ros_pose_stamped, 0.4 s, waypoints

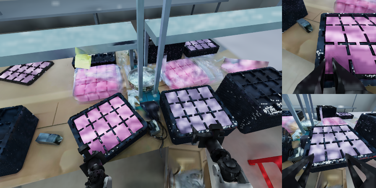R 442 -253 202, 93 0 -37, 1 -100 3, 89. L 343 312 120, 63 48 -62, 61 -79 1, 19. Base. Head 0 50. Camera 159 60 809, 65 0 -76, 0 -100 0
right_pose: {position: {x: 0.4422, y: -0.2525, z: 0.2023}, orientation: {x: 0.826, y: 0.013, z: 0.563, w: 0.007}}
right_gripper: {position: 0.0895}
left_pose: {position: {x: 0.3427, y: 0.3124, z: 0.1197}, orientation: {x: -0.850, y: -0.294, z: -0.415, w: 0.137}}
left_gripper: {position: 0.0190}
base: {forward: 0.0000, left: 0.0000, turn_left: 0.000}
head: {pan: 0.000, tilt: 0.873}

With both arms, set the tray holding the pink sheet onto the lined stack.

right_pose: {position: {x: 0.5329, y: -0.1223, z: 0.2022}, orientation: {x: 0.860, y: 0.107, z: 0.498, w: -0.034}}
right_gripper: {position: 0.0897}
left_pose: {position: {x: 0.3591, y: 0.3340, z: 0.1560}, orientation: {x: -0.858, y: -0.289, z: -0.402, w: 0.141}}
left_gripper: {position: 0.0204}
base: {forward: 0.0000, left: 0.0001, turn_left: 0.000}
